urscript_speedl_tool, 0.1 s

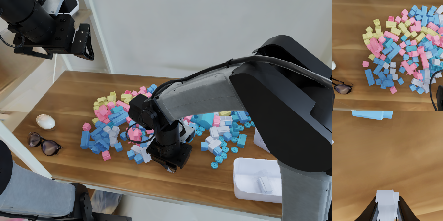R -18 541 293, 2 100 -2, 88 -3 -48, 19. L -231 244 414, 7 88 47, 99 0 -14, 98. Camera 559, -4 73 68, 100 6 0

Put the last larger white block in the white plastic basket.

speedl(in_tool([0.014, -0.020, -0.211, 0.65, 0.13, 0.02]), a=5) # right
rq_move(227) # right
speedl(in_tool([0.000, 0.000, 0.000, 0.00, 0.00, 0.00]), a=5) # left
rq_move(0) # left
